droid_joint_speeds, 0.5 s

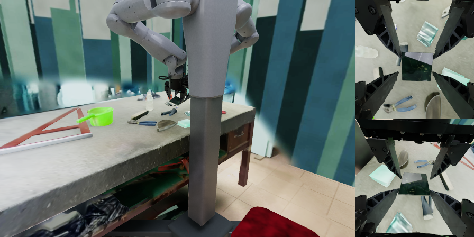R joints -55 -18 12 -108 13 -4 34, 284 -133 126, 9 66 -75, 96 15 25, 69. L joints 6 -82 36 -109 -101 37 41, 281 -83 117, 28 -23 -93, -95 -18 -24, 80. Camera -546 720 384, 67 -67 -31, -71 -71 0

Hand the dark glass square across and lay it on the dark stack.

[-0.05, 0.16, -0.01, 0.04, 0.06, -0.20, -0.04, 0.32, -0.10, 0.30, 0.11, -0.28, 0.11, -0.09, 0.00, 0.00]
